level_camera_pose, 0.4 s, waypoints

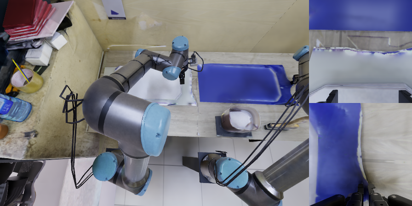R 914 867 450, -1 100 0, 100 1 1, 9. L 157 812 468, 17 99 -1, -2 0 -100, 87. Camera 892, -3 94 34, 100 3 0
R728717363499600500600501501009 L539703367517599499498500400087

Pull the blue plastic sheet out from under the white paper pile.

R730717363500600500600500501000 L539702367517598499497500400088
